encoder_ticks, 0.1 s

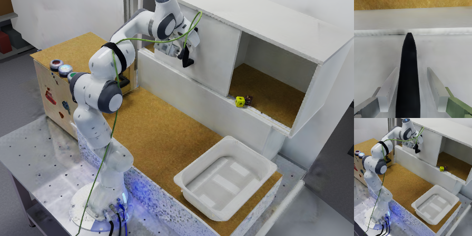R joints -1 -20 8 -104 -3 114 55, 545 59 421, 51 -2 -86, 2 100 -1, 50. Camera -621 -864 1253, 59 48 -65, 67 -74 7
2035,1822,2137,869,2015,3344,2668,50

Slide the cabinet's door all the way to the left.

2048,1812,2150,855,2017,3360,2680,39
